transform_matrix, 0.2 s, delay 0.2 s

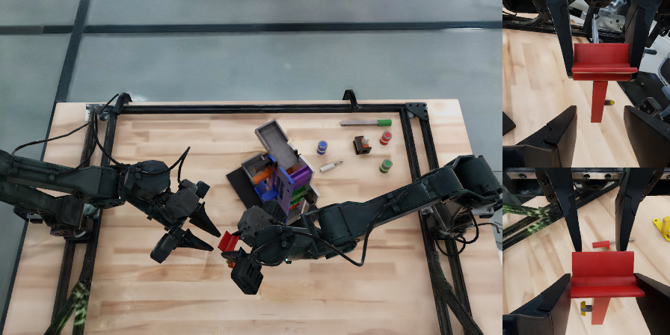R -97 58 226, 14 80 -59, 88 -37 -30, 43. L -82 102 212, -45 -81 -38, -88 35 31, 33. Camera -310 11 1041, 43 1 -90, 0 -100 -1
right matrix: 0.456 0.879 0.137 -0.097 0.474 -0.371 0.798 0.058 0.753 -0.299 -0.586 0.226; gripper: 0.043
left matrix: 0.119 -0.883 -0.453 -0.082 -0.473 0.351 -0.808 0.102 0.873 0.310 -0.376 0.212; gripper: 0.033

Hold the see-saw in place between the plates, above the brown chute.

right matrix: 0.455 0.879 0.139 -0.097 0.474 -0.371 0.798 0.058 0.753 -0.298 -0.586 0.226; gripper: 0.000
left matrix: 0.120 -0.883 -0.454 -0.086 -0.474 0.351 -0.808 0.098 0.872 0.312 -0.377 0.210
